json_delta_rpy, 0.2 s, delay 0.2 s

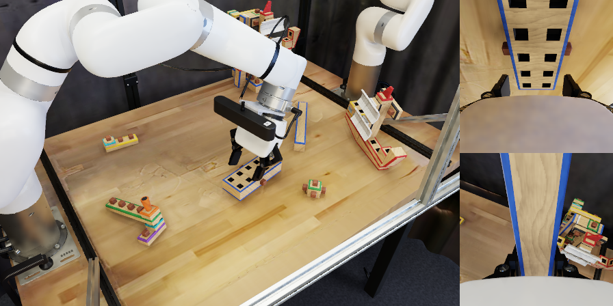R 120 -199 452, 60 21 -77, 38 -93 4, 31. L -132 64 63, -8 49 -87, -99 -17 0, 72. Camera -679 499 700, 63 -45 -64, -58 -82 0

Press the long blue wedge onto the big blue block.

{"right": {"grip": 0.00}, "left": {"position": {"x": -2.0, "y": 9.9, "z": -13.7}, "rotation": {"roll": 0.0, "pitch": -0.3, "yaw": -0.4}, "grip": 0.82}}
